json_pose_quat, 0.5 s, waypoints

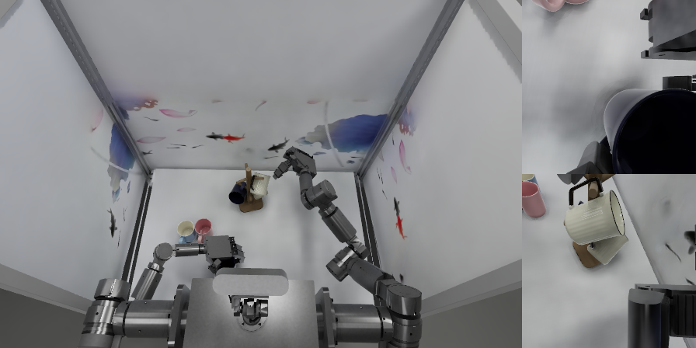R 635 -118 307, -1 64 -77, -75 51 43, 124, tips -62 -27 152, -103 -169 146, -78 -190 142, -6 -90 64. L 282 143 85, -31 19 -93, 60 -72 -35, 71, tips -57 73 135, -77 162 130, -44 166 129, -11 105 32. Camera -106 -17 1418, 54 0 -84, 2 -100 1
{"right": {"position": [0.635, -0.118, 0.307], "rotation": [0.134, -0.386, 0.859, 0.309], "gripper": 0.124, "thumb": [-0.062, -0.027, 0.152], "index": [-0.103, -0.169, 0.146], "middle": [-0.078, -0.190, 0.142], "ring": [-0.006, -0.090, 0.064]}, "left": {"position": [0.282, 0.143, 0.085], "rotation": [0.147, -0.920, -0.347, 0.112], "gripper": 0.071, "thumb": [-0.057, 0.073, 0.135], "index": [-0.077, 0.162, 0.130], "middle": [-0.044, 0.166, 0.129], "ring": [-0.011, 0.105, 0.032]}}

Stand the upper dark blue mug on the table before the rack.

{"right": {"index": [-0.103, -0.170, 0.146], "middle": [-0.079, -0.190, 0.142]}, "left": {"position": [0.282, 0.142, 0.081], "rotation": [0.148, -0.919, -0.347, 0.115], "gripper": 0.055}}
